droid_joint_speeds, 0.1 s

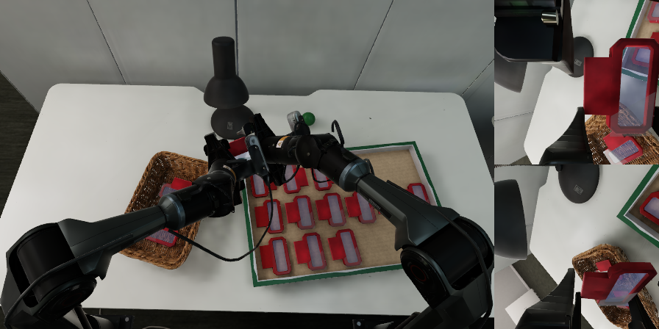R joints 33 104 -76 25 28 67, 389 -11 210, 40 53 -75, -68 -38 -63, 90. L joints -51 103 -70 53 42 -18, 365 46 203, 69 -1 -73, -68 -36 -64, 70. Camera 0 0 889, 46 0 -89, 2 -100 1

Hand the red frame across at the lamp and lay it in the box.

[0.00, -0.01, 0.03, 0.08, -0.05, -0.08, 0.39, 0.00, -0.02, -0.01, -0.02, 0.00, 0.01, 0.41]
